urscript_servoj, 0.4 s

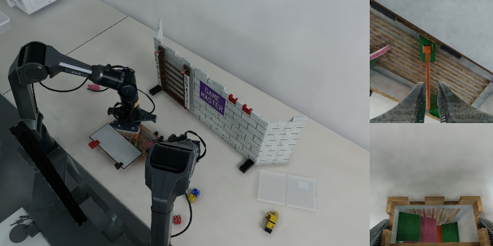R joints 31 116 -53 78 39 51, 261 3 31, -3 68 -73, -100 -4 0, 84. L joints -36 104 -64 -1 56 112, 260 115 67, -2 1 -100, -55 83 2, 14. Camera -108 -512 1010, 43 43 -79, 70 -71 -1
servoj([0.5386, 2.0241, -0.9204, 1.3700, 0.6865, 0.8986]) # right
rq_move(39) # right
servoj([-0.6307, 1.8163, -1.1159, -0.0143, 0.9732, 1.9620]) # left
rq_move(219) # left

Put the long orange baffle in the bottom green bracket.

rq_move(144) # right
servoj([-0.6357, 1.8720, -1.0557, -0.0187, 0.8442, 1.9671]) # left
rq_move(218) # left
